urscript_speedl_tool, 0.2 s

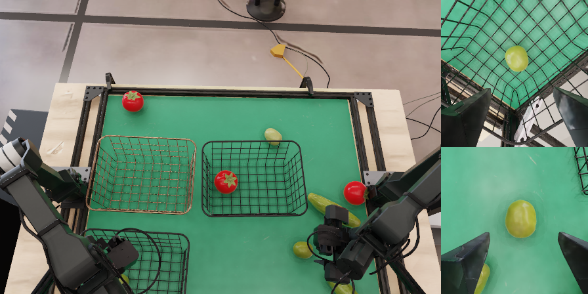R 280 935 129, -41 91 2, 15 5 99, 69. L -246 856 41, -9 99 -8, 67 0 -74, 61. Camera 1019, 2 91 41, 100 -2 0

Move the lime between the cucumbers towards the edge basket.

speedl(in_tool([0.002, -0.004, 0.140, 0.00, 0.00, 0.00]), a=5) # right
rq_move(38) # right
speedl(in_tool([0.001, 0.002, 0.000, 0.00, 0.00, 0.00]), a=5) # left
rq_move(59) # left
